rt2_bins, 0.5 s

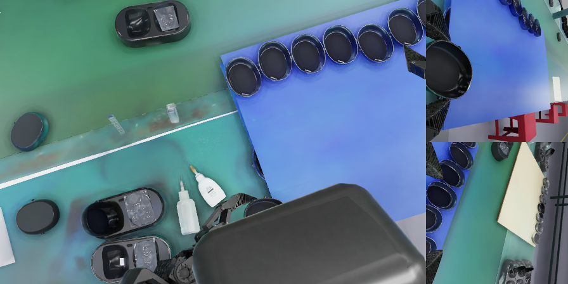R 378 -441 228, 76 31 -58, 37 -93 -1, 95. L 126 -68 82, 18 -84 -51, -98 -15 -11, 78. Camera 147 43 1168, 15 -5 -99, -31 -95 0

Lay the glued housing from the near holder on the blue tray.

0 128 128 128 128 128 128 0 127 80 122 98 131 125 155
